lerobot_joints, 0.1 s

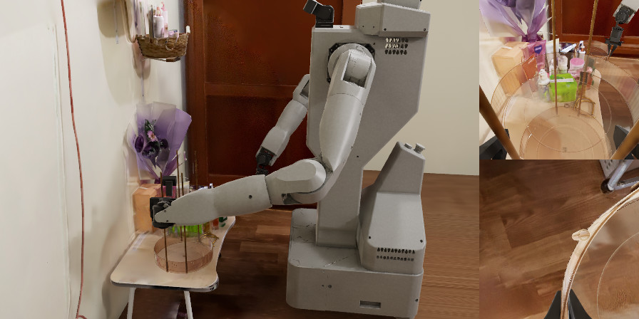R joints -32 -62 89 90 -24 -16 18, 362 -298 250, 14 34 -93, 96 -28 4, 6. L joints 18 49 -22 -64 37 -14 86, 572 382 540, 12 -95 -29, -99 -13 1, 89. Camera 145 1791 1233, 13 -93 -34, -99 -14 0
{"right_j1.pos": -31.8, "right_j2.pos": -62.1, "right_j3.pos": 89.1, "right_j4.pos": 89.6, "right_j5.pos": -24.3, "right_j6.pos": -15.7, "right_j7.pos": 18.0, "right_grip.pos": 7, "left_j1.pos": 18.5, "left_j2.pos": 49.3, "left_j3.pos": -21.5, "left_j4.pos": -63.5, "left_j5.pos": 36.6, "left_j6.pos": -13.6, "left_j7.pos": 85.6, "left_grip.pos": 99}

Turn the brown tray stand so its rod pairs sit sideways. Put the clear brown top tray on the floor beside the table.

{"right_j1.pos": -28.0, "right_j2.pos": -58.5, "right_j3.pos": 86.0, "right_j4.pos": 84.7, "right_j5.pos": -24.1, "right_j6.pos": -14.2, "right_j7.pos": 17.6, "right_grip.pos": 0, "left_j1.pos": 19.4, "left_j2.pos": 50.9, "left_j3.pos": -24.9, "left_j4.pos": -63.1, "left_j5.pos": 39.4, "left_j6.pos": -15.0, "left_j7.pos": 84.7, "left_grip.pos": 100}
